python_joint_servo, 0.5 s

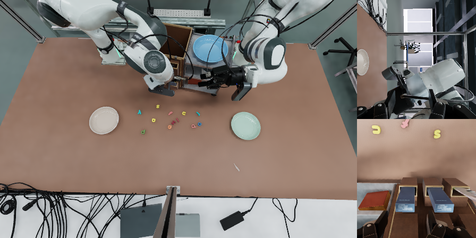R joints 7 35 50 -84 -4 96 66, 374 -27 260, -44 7 -90, -19 -98 2, 67. L joints 76 21 -102 -131 -99 129 46, 496 120 430, 17 -99 1, 1 1 100, 56. Camera 837 26 930, -32 0 -95, -2 100 1
right.servo_j([0.121, 0.617, 0.871, -1.459, -0.068, 1.675, 1.154])
right.gripper.move(0.067)
left.servo_j([1.330, 0.360, -1.773, -2.294, -1.736, 2.244, 0.811])
left.gripper.move(0.056)

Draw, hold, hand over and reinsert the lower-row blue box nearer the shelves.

right.servo_j([0.111, 0.639, 0.883, -1.455, -0.059, 1.694, 1.166])
right.gripper.move(0.068)
